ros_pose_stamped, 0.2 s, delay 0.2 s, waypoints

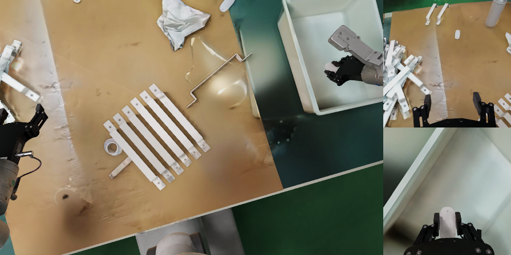R 394 -569 114, 36 5 -93, 59 -79 18, 25. L 458 231 273, 80 -11 -59, -13 -99 0, 71. Camera 300 -80 874, 5 -6 -100, -27 -96 4
right_pose: {position: {x: 0.3943, y: -0.5694, z: 0.1135}, orientation: {x: 0.929, y: 0.322, z: 0.180, w: 0.033}}
right_gripper: {position: 0.0254}
left_pose: {position: {x: 0.4582, y: 0.2307, z: 0.2732}, orientation: {x: 0.891, y: -0.059, z: 0.449, w: 0.031}}
left_gripper: {position: 0.0705}

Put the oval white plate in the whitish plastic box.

right_pose: {position: {x: 0.3943, y: -0.5694, z: 0.0635}, orientation: {x: 0.922, y: 0.344, z: 0.175, w: 0.030}}
right_gripper: {position: 0.0000}
left_pose: {position: {x: 0.4583, y: 0.2306, z: 0.2733}, orientation: {x: 0.891, y: -0.058, z: 0.449, w: 0.031}}
left_gripper: {position: 0.0706}
